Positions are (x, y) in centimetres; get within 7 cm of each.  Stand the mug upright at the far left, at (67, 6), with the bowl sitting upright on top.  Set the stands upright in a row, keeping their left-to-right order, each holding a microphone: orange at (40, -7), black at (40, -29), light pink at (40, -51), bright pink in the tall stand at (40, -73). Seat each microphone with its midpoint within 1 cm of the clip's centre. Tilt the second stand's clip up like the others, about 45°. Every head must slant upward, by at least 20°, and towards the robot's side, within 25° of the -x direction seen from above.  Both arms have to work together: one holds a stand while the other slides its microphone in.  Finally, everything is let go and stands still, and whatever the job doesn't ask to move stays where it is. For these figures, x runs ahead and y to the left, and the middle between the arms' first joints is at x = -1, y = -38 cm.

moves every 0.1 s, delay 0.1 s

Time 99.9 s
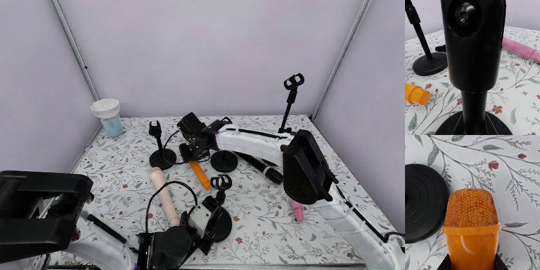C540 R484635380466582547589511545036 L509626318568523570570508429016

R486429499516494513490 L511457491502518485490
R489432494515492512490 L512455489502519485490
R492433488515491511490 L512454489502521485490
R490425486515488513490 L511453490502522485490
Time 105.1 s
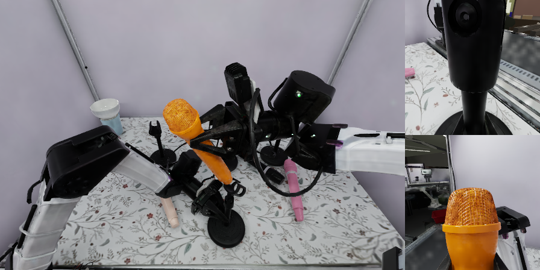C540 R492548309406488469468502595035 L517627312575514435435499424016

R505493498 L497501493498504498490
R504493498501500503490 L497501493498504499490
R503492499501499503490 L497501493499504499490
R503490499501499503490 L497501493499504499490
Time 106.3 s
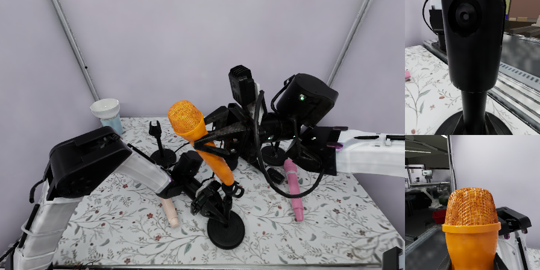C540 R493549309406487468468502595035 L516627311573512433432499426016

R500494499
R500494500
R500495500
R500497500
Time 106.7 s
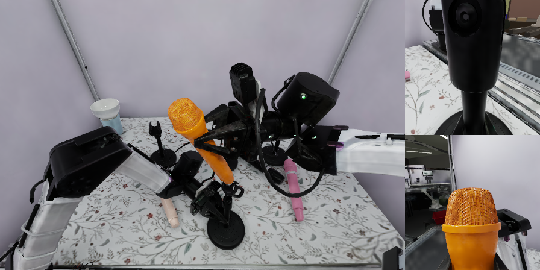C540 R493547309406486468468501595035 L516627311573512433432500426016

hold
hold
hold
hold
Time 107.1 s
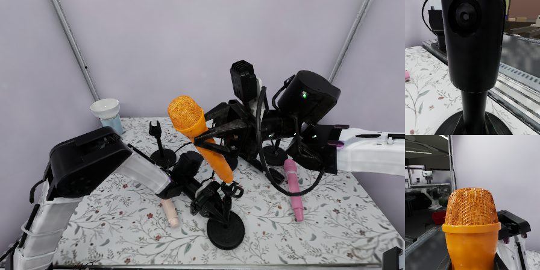C540 R493547309406486468468500595035 L516627311573511432432500427016

hold
R498503497500499499490
R496506495499498498490
R497507496
R499508498500499499490
R499510499
R500512499
R501513500
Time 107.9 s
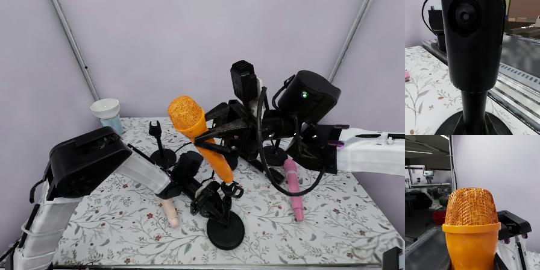C540 R493546308407485467467500594035 L516627311573511432432499427016

R501516500
R501519501
R502521500498499497490
R502522501498500497490
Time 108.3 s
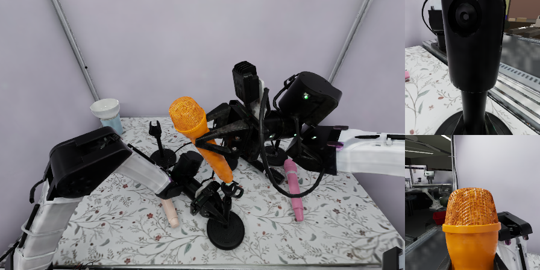C540 R493547308407485466466498594035 L516627311573511432432499427016

R502524502498500497490
R501524502498500497490
R501524502
R501524502
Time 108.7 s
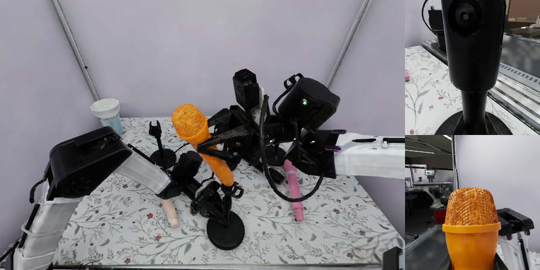C540 R494549307407485466466498594035 L516627311573511432432499427016

R501525503498500498490
R501525503498500497490
R501525504498500497490
R501526505497500496490
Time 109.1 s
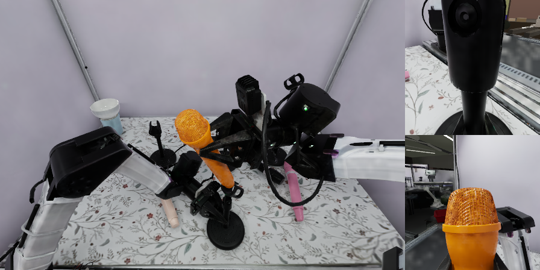C540 R495551307407484465466497594035 L516627311573511433432499427016

R501528505496501496490
R498532505497501492490
R495535504498501490490
R494535503499501489490
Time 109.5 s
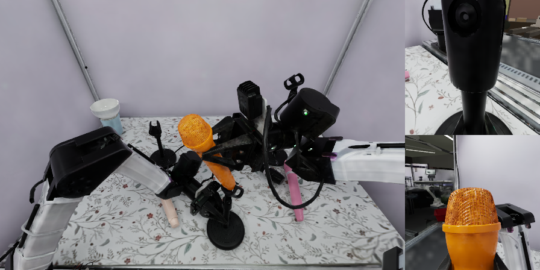C540 R496554308407486466466498594035 L516627311573511433432499427016

R494534503499501489490
R495531501500500489490
R495529500501500489490
R495526498503499489490
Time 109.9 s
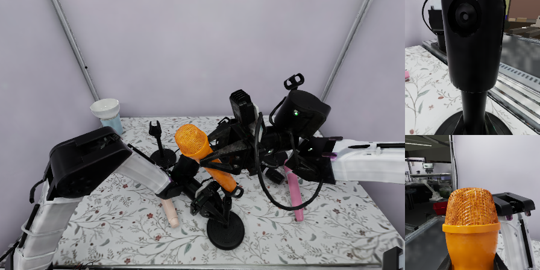C540 R495560308406493467467501594035 L516627311573511433432499427016

R496520498503499491490
R497513497504499493490
R497510496504499494490
R498507496504499496490
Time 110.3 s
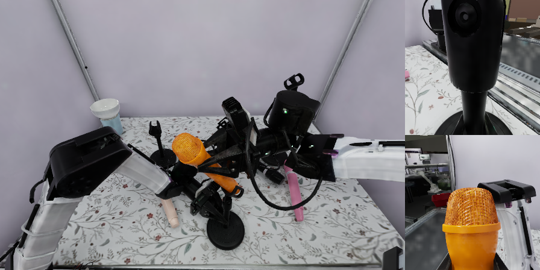C540 R494564309405500467467502594035 L516627311573511433432499426016

R498505495504499498490
R498503495503499499490
R498503496503499499490
R498502496
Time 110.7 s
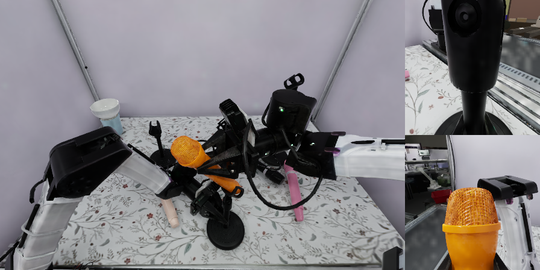C540 R494565309406503467467501594035 L516628311573511433432499426016

R499502496
R499501496
R499501497
R499500497
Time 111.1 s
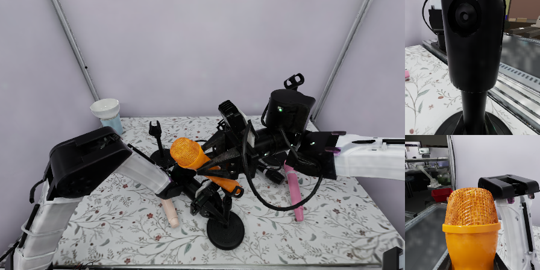C540 R493565308406504467467500594035 L516628311573511433432499426016

hold
hold
hold
hold
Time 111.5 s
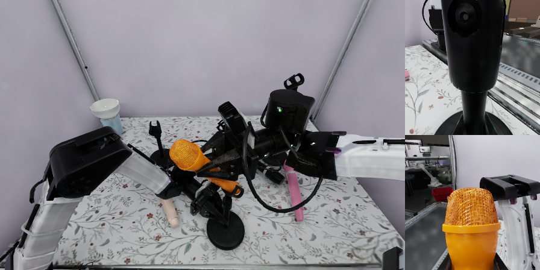C540 R493565308406504466466499594035 L516628311573511433432499426016

hold
R504507500500499499490
R508514500501497498490
R514519503502497500490
R519524506503497502490
R523531509502498502490
R524532511501499503490
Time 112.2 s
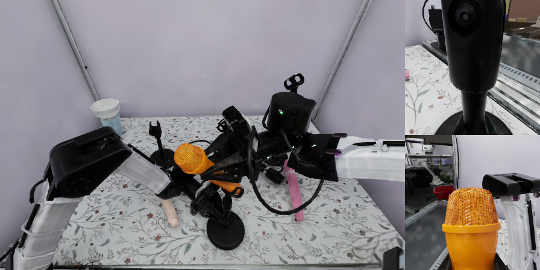C540 R497569308407504464464497593035 L516628311573511433432499426016

R522530510
R521531511499500501490
R518532511
R517533511497501498490
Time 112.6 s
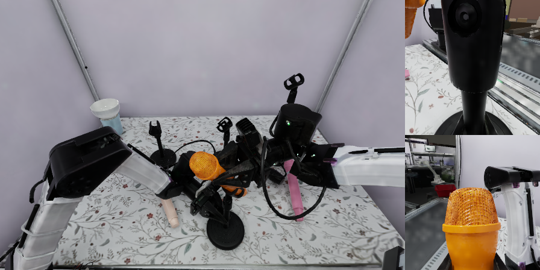C540 R501574309407501463463493593035 L516628311573512433433498426016

R513531511496501497490
R512532511496501496490
R511533511495501495490
R511534511495501495490
